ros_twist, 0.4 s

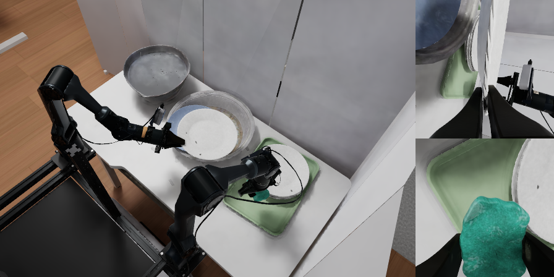R 312 -363 129, 5 6 -100, 95 -32 3, 56. L 255 -54 185, 60 -72 -35, 29 -22 93, 5. Camera -173 -561 1198, 42 37 -83, 66 -75 0

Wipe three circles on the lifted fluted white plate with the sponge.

right_twist: {linear: {x: 0.016, y: -0.083, z: -0.072}, angular: {x: -0.04, y: 0.05, z: -0.20}}
right_gripper: {position: 0.040}
left_twist: {linear: {x: 0.057, y: 0.089, z: 0.047}, angular: {x: -0.05, y: 0.14, z: 0.26}}
left_gripper: {position: 0.000}
